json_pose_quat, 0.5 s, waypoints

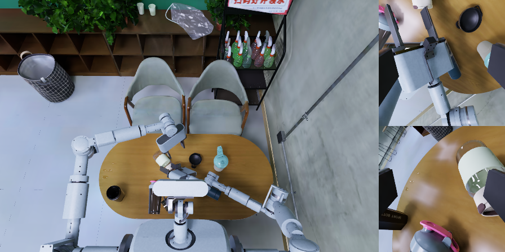R 476 117 161, 48 76 -44, 40 -64 -66, 88. L 509 53 367, -12 -12 -99, 65 -76 1, 87. Camera 65 -22 1526, 46 0 -89, 1 -100 0
{"right": {"position": [0.476, 0.117, 0.161], "rotation": [0.419, -0.845, -0.079, -0.324], "gripper": 0.088}, "left": {"position": [0.509, 0.053, 0.367], "rotation": [0.034, 0.936, 0.342, -0.077], "gripper": 0.087}}

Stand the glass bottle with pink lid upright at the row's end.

{"right": {"position": [0.525, 0.078, 0.138], "rotation": [0.303, -0.863, -0.170, -0.367]}, "left": {"gripper": 0.088}}
